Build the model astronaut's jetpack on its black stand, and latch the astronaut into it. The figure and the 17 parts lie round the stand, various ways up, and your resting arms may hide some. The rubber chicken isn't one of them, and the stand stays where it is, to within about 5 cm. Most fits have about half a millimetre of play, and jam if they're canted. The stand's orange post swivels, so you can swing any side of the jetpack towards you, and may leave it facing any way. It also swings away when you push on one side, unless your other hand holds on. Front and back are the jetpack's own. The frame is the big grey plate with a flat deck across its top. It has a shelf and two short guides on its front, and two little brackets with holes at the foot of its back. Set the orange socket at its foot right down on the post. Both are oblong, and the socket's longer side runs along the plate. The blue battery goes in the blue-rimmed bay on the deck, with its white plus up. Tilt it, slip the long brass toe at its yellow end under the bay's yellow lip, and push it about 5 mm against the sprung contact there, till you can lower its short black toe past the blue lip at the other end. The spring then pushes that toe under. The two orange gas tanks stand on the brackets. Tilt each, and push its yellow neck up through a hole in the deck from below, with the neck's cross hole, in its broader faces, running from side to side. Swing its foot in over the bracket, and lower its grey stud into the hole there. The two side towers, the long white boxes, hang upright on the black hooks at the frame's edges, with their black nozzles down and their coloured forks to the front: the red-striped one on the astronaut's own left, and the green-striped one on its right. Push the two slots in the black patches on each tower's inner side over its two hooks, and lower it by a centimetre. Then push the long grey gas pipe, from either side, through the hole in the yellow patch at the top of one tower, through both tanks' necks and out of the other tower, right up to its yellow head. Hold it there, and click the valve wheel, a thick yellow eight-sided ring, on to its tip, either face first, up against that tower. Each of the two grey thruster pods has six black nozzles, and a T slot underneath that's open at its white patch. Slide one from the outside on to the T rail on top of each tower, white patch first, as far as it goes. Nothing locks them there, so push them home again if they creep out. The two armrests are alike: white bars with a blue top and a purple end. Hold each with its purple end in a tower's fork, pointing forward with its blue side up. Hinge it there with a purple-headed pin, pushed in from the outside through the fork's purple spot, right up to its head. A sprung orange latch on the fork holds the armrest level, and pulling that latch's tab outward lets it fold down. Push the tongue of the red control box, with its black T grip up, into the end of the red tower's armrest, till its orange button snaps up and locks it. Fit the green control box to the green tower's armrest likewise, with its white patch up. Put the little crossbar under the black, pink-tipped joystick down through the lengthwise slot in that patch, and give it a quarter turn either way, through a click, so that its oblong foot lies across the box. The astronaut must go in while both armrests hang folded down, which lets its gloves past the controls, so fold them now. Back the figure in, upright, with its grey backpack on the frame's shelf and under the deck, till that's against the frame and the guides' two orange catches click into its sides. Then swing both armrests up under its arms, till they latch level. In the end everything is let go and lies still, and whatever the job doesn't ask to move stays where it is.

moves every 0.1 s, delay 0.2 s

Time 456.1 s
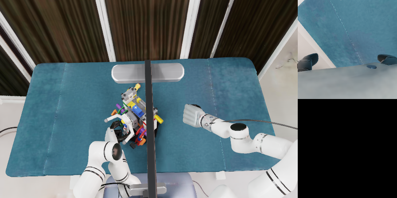C560 R557750363548586516418538543103e602654293 L472774366562523575423501564044e464711315

hold
hold
L501501502504500496490
L503502503507500493490
L504503503504500496490
